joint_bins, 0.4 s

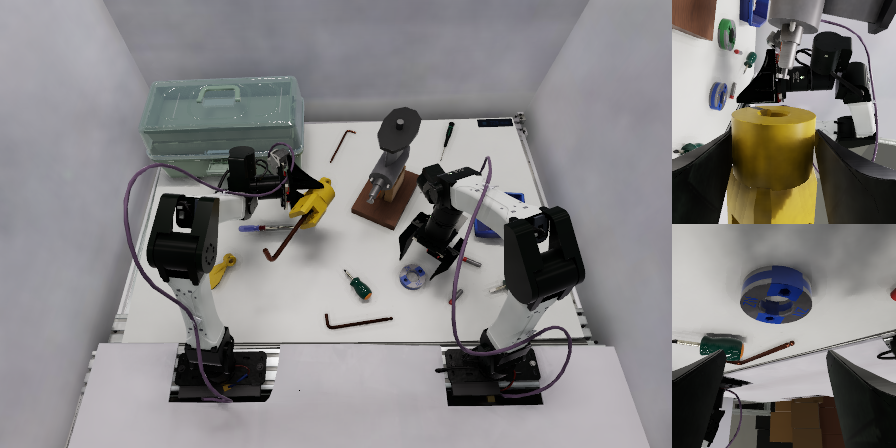R joints 19 101 68 -65 -12 58, 224 -156 71, -18 15 -97, -63 -77 0, 81. L joints -8 112 59 26 71 -72, 374 82 155, 17 -97 -15, 16 -13 98, 63. Camera -167 25 946, 50 2 -87, -1 -100 -2

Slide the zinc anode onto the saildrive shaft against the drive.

132 140 123 142 130 110 255 128 128 128 128 128 128 66
